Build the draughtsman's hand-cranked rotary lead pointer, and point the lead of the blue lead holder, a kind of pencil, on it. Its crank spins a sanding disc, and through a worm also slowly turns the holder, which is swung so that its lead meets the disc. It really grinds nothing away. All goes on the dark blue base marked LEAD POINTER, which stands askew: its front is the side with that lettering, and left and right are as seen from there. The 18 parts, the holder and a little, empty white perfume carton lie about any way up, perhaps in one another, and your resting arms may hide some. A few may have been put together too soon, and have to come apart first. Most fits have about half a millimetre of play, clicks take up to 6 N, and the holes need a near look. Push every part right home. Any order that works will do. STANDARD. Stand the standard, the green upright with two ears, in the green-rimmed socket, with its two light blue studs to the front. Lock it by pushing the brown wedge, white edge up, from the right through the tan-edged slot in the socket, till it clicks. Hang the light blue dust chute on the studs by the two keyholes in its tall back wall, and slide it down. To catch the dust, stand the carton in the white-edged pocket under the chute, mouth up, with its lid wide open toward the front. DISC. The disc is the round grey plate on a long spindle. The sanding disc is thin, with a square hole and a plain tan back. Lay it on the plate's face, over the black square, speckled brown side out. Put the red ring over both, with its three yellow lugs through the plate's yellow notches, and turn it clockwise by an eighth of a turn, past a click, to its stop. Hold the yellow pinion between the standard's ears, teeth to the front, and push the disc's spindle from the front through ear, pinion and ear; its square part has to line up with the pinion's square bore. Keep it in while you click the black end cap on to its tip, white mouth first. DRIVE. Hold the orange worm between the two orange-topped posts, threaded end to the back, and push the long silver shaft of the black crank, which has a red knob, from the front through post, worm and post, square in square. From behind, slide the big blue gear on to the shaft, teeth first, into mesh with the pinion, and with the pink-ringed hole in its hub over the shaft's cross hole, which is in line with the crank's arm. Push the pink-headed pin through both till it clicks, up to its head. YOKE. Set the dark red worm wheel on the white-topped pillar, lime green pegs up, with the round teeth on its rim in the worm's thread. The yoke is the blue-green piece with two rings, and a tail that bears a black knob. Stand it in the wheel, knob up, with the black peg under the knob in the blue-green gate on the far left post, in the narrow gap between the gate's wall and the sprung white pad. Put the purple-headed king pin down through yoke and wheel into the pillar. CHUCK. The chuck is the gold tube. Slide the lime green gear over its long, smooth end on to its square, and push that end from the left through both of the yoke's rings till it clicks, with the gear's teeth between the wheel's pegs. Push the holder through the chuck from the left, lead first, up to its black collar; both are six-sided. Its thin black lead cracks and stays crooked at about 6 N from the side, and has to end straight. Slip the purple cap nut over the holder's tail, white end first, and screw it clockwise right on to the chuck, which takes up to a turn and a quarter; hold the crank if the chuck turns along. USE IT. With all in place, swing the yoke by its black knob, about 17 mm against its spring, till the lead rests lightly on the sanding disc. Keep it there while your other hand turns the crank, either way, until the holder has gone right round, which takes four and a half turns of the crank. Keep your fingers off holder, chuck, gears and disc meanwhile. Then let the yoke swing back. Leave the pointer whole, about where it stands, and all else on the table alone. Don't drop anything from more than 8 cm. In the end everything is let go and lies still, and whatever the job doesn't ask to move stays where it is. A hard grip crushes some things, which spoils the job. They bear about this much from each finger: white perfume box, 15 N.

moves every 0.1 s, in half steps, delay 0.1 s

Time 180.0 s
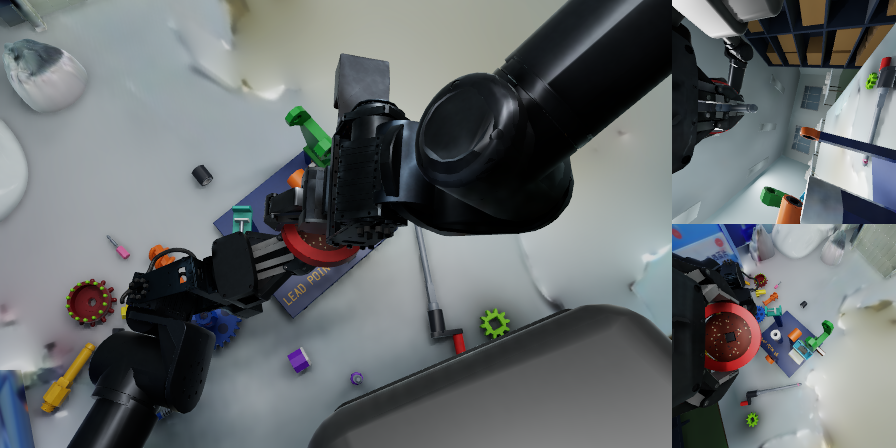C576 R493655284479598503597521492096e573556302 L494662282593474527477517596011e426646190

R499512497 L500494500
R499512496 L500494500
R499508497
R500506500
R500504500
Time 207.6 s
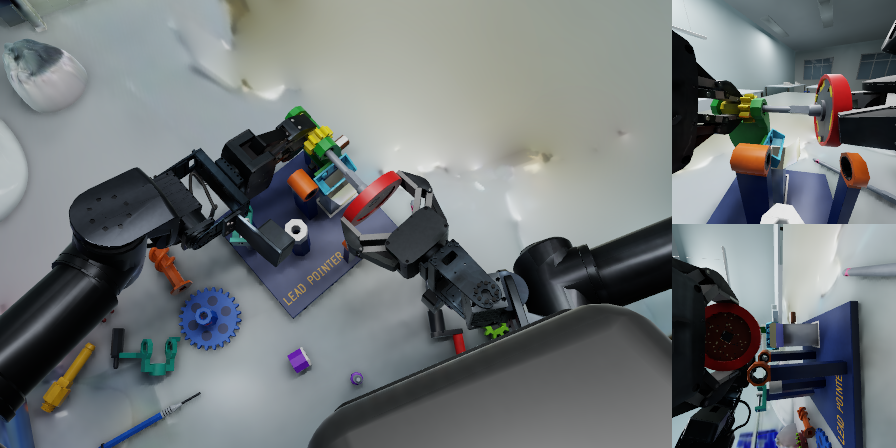C576 R506681305436522574424497435096e613628277 L487681328569531565477595479022e415625225

R495500509
R495500509
R495500509
R492500510
R495500509
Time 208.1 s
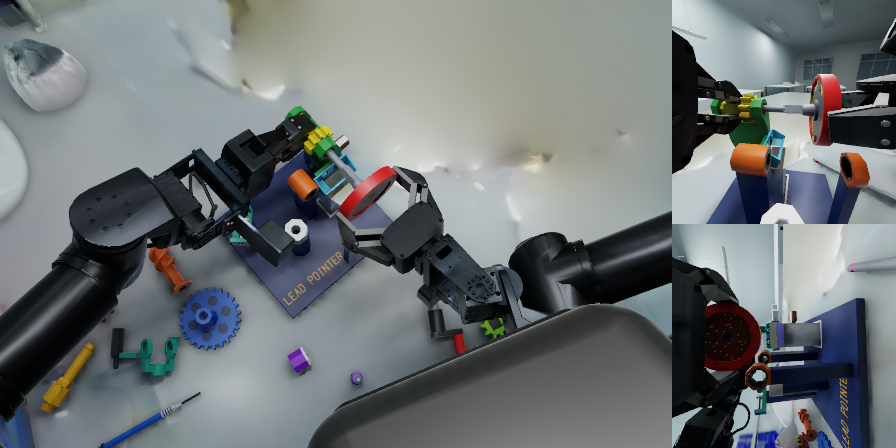C576 R505681307436522574424497435096e612629278 L487681328569531565477595479022e415625225

R493500508
R492500510
R492500512
R495498509
R495498509
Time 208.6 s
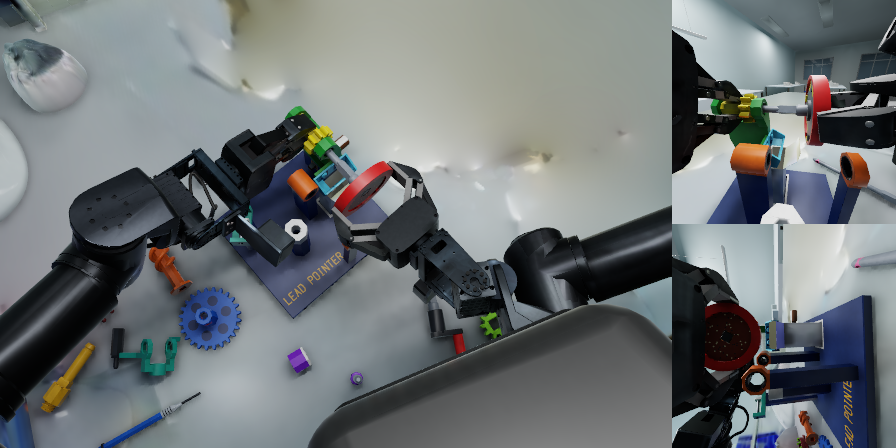C576 R504682308436522574424497435096e611629278 L487681328569531565477595479022e415625225

R492500510
R492500512
R493500508
R493500508
R492500510
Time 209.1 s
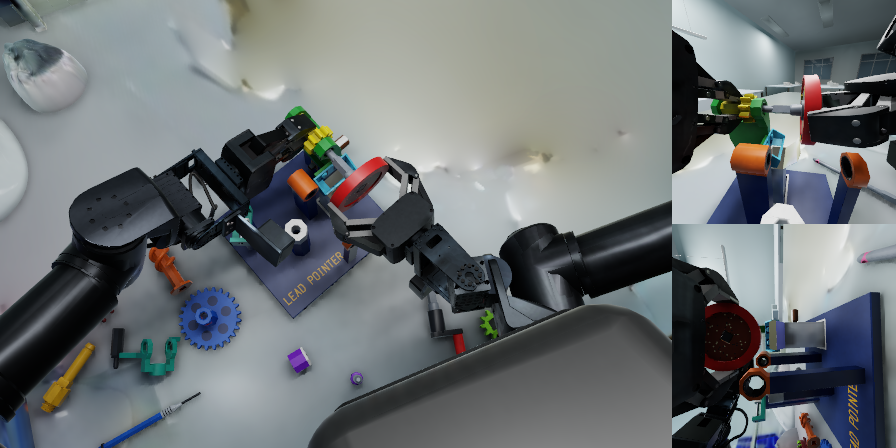C576 R502682310436522574424497435096e610629279 L487681328569531565477595479022e415625225

R492498510
R495498509
R495498509
R492500510
R492500512
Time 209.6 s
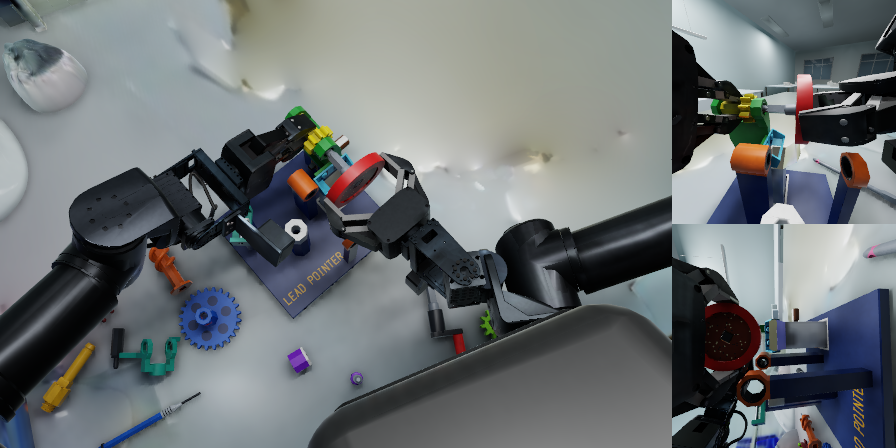C576 R501681312436522574424497435096e609629280 L487681328569531565477595479022e415625225

R493500508
R495498509
R492500510
R492498512
R495498509
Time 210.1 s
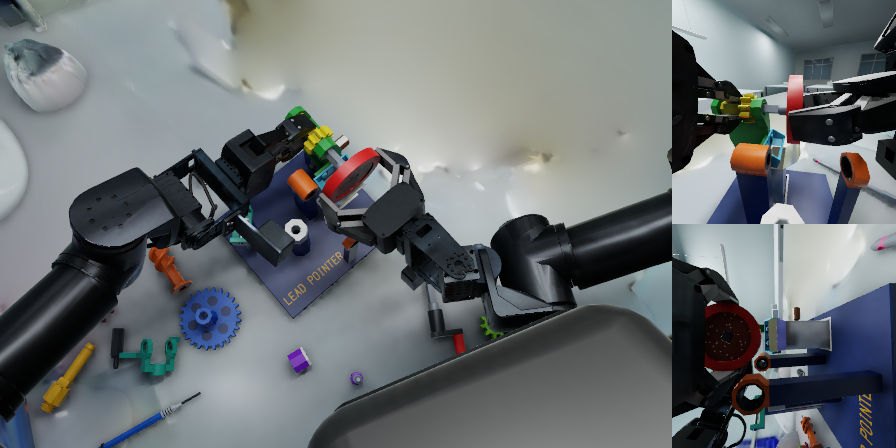C576 R499682313436522574424497435096e608630280 L487681328569531565477595479022e415625225

R495500509
R492500510
R492500512
R495498509
R495498509
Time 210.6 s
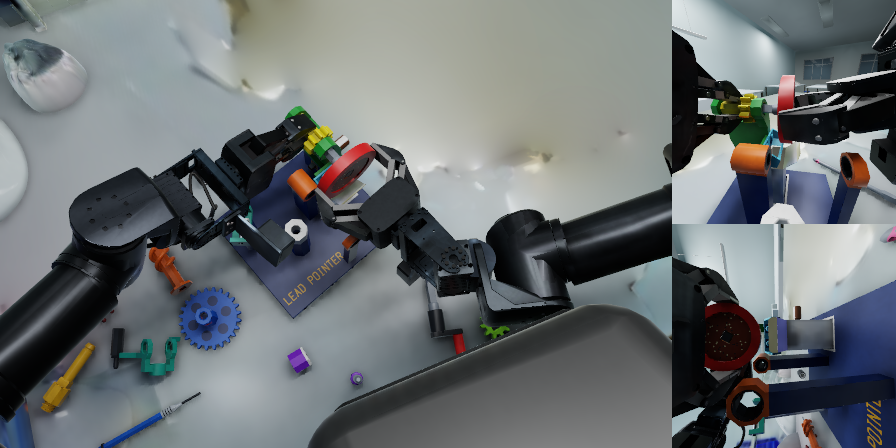C576 R498682315436522574424497435096e607630281 L487681328569531565477595479022e415625225

R492500510
R492500512
R495500509
R493498508
R492498510
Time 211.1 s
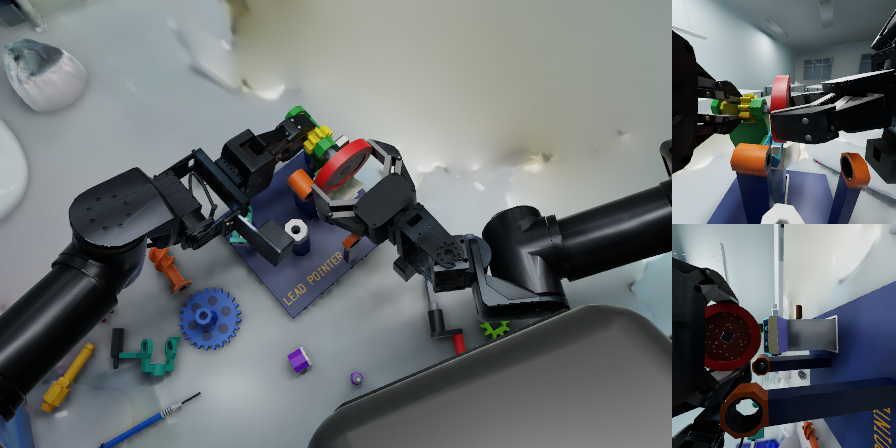C576 R497682317436522574424497435096e605630281 L487681328569531565477595479022e415625225

R492498512
R492498510
R493498508
R492498510
R492498512
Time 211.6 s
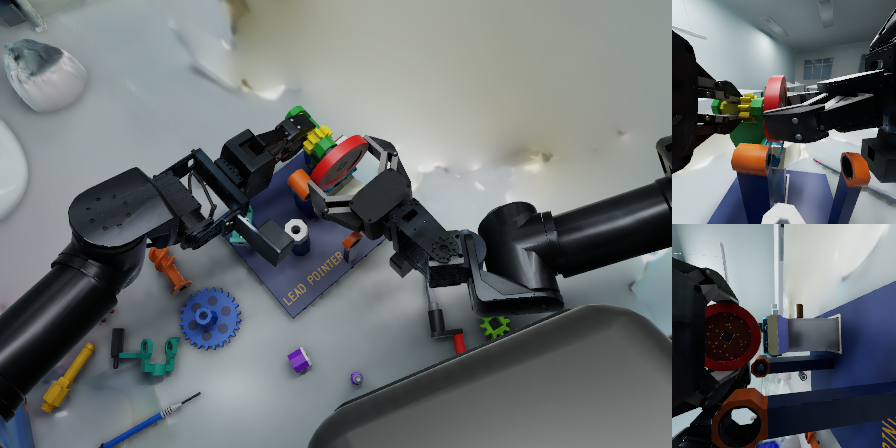C576 R495682318436523574424497435096e604630282 L487681328569531565477595479022e415625225

R492498512
R500500500
R500500500
hold
hold
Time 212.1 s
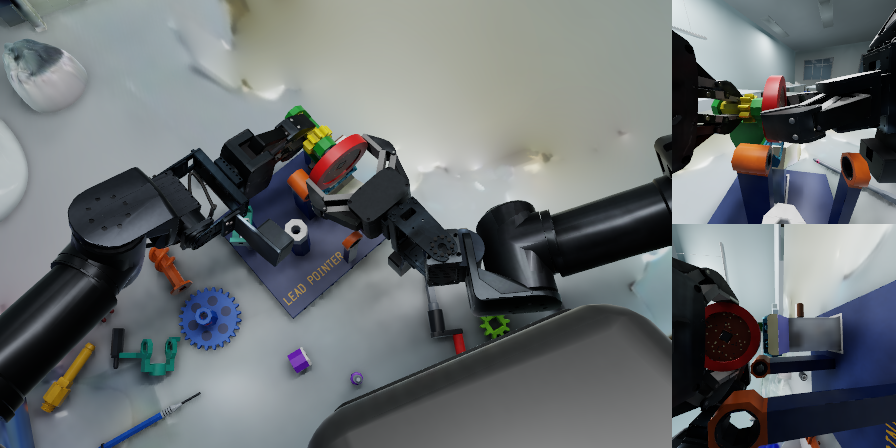C576 R495682318436522574424497435096e604630282 L487681328569531565477595479022e415625225

L500500500502500501514
L502500501500500500509
L502500501500500500507
hold
L488496492
L480492485
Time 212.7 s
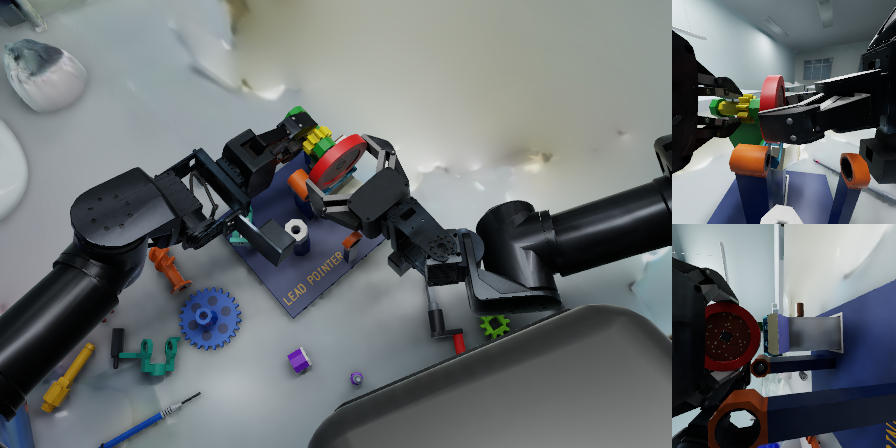C576 R495682318436522574424497435096e604630282 L488681327569531565477595479030e415625224

L476492483
L486494491
L490494492
L488494492
L485494493
